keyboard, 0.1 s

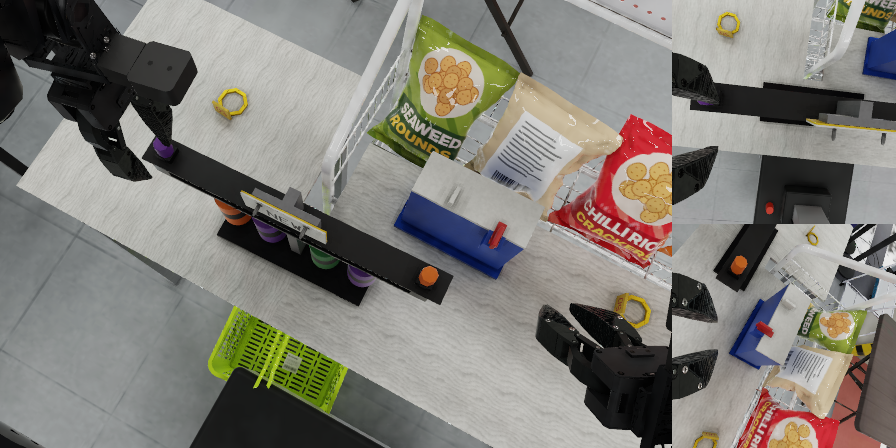R 248 681 87, -14 81 57, 99 14 5, 30. L -220 712 279, 16 97 -18, -37 -11 -92, 46. Camera 975, 0 96 26, 100 0 0

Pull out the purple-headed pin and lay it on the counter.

R> a5 w9 k4 e2 l2 x1 L> a2 r2 w14 i4 e2 j3 x1
